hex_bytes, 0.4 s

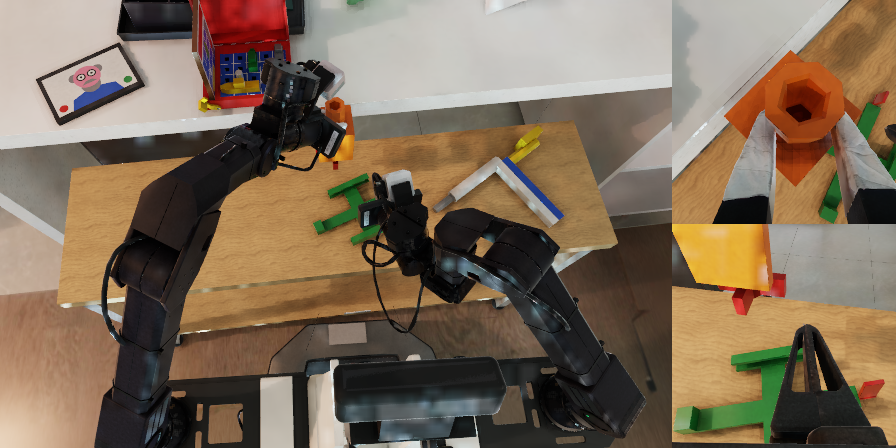R 75 766 403, -31 23 92, 95 3 31, 0. L -3 679 473, 49 63 60, 77 1 -63, 32. Camera 705, 0 93 38, 100 0 0

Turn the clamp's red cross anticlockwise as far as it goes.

7EA8007F67F581E7DDFFF800800800800800800FFF
